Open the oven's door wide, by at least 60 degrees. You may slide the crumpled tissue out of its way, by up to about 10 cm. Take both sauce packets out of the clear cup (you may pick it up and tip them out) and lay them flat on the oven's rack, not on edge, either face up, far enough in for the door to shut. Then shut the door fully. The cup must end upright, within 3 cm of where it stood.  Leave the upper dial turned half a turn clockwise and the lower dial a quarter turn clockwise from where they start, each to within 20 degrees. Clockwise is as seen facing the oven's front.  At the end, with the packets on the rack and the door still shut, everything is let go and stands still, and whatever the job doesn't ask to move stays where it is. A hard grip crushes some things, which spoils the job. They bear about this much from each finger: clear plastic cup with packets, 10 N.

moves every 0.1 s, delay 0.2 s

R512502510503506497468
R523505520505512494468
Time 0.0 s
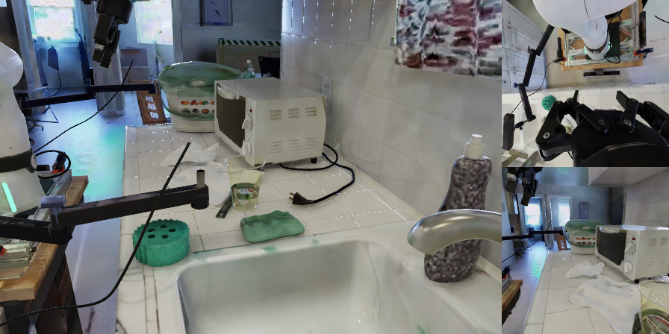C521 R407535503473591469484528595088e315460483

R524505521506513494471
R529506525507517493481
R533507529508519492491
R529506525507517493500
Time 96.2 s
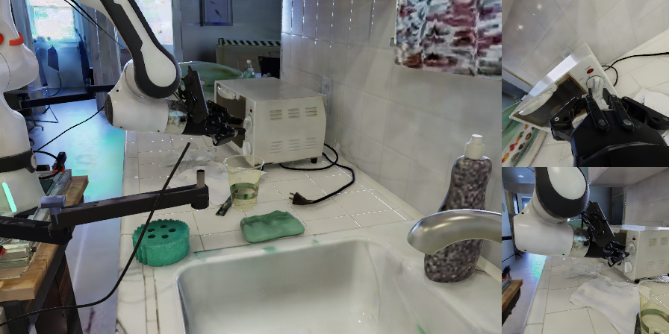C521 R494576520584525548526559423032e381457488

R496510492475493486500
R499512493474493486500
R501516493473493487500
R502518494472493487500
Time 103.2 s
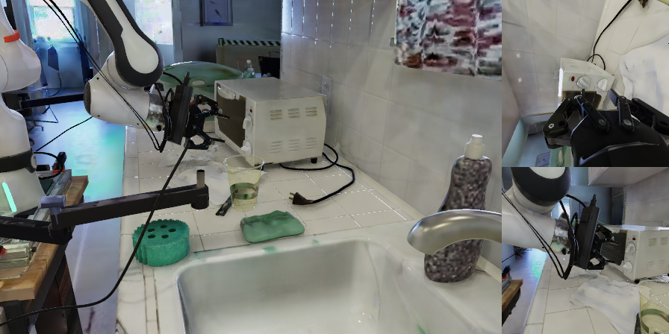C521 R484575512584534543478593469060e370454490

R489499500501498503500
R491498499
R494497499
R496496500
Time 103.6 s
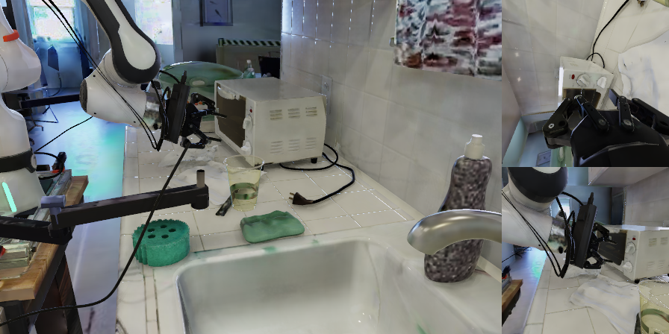C521 R482575512582535544477592469060e367453491

R498497500
hold
hold
R502501500
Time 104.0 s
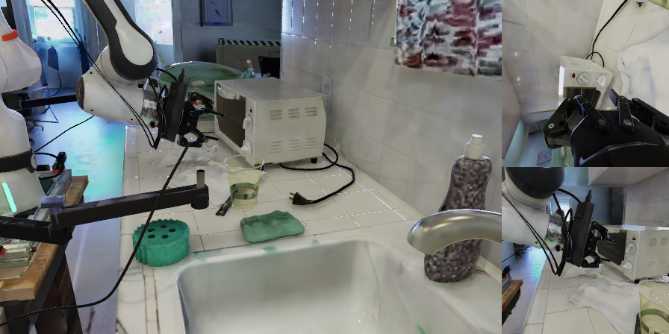C521 R480574511582536545476592470060e365453492

R502502500
R502502500
R502502501
R502502501
R502502501
R502502501
R502502501
R502502501
R502501501
R502501501
R502500500
hold
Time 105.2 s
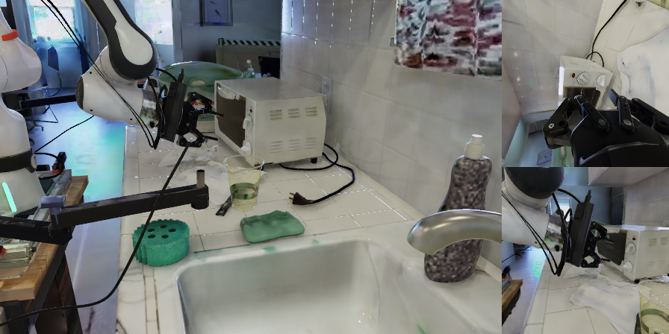C521 R480574511582536545476592470060e365453492

hold
hold
hold
hold
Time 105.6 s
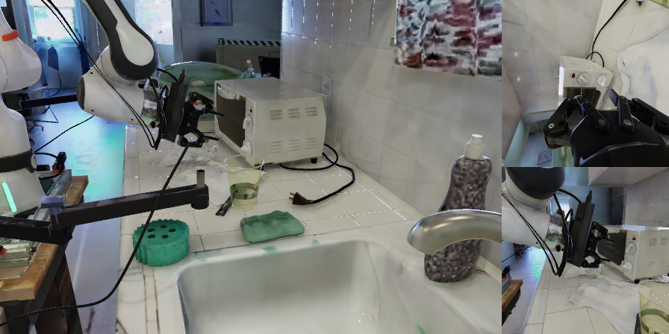C521 R480574512582536545476592470060e365453492

hold
hold
hold
hold
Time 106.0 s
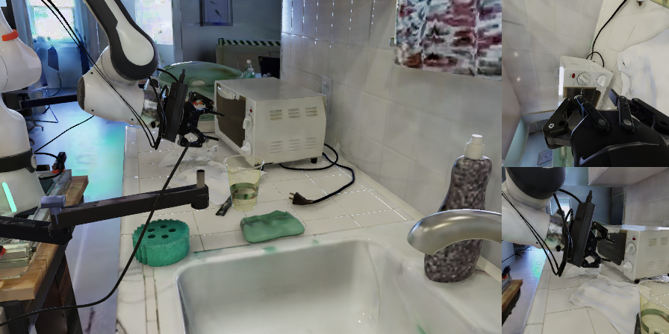C521 R480574512582536545476592470060e365453492

hold
hold
hold
hold
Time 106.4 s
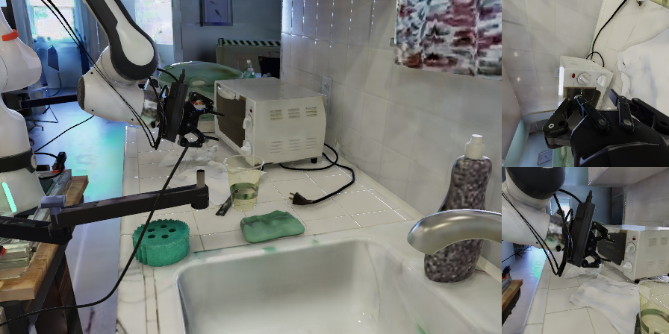C521 R480574512582536545476592470060e365453492

hold
hold
hold
hold
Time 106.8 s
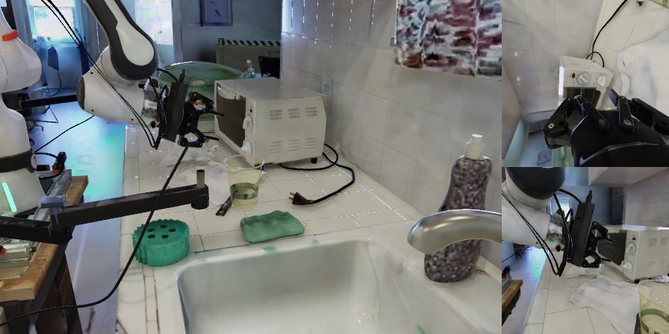C521 R480574512582536545476592470060e365453492

done
